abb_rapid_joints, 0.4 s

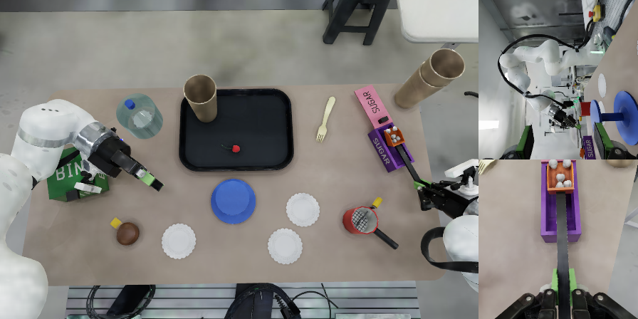R joints 31 -25 -50 -164 27 175 -66, 446 -512 64, 54 20 -82, 36 -93 1, 14. L joints -17 31 24 -106 -66 56 -121, 436 191 163, -59 -81 0, 0 0 -100, 75. Camera 314 -17 875, 25 1 -97, -1 -100 -1
T_ROB_R: MoveAbsJ [31.1,-25.1,-49.9,-164.1,26.7,174.6,-66.4], vmax, fine, tool0;
T_ROB_R: g_MoveTo 14.3;
T_ROB_L: MoveAbsJ [-17.4,31.2,23.9,-106.4,-66.4,56.2,-121.4], vmax, fine, tool0;
T_ROB_L: g_MoveTo 75.3;

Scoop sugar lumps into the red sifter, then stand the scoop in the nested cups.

T_ROB_R: MoveAbsJ [31.6,-24.7,-50.2,-163.7,26.7,174.2,-66.5], vmax, fine, tool0;
T_ROB_R: g_MoveTo 0.0;
T_ROB_L: g_MoveTo 74.9;
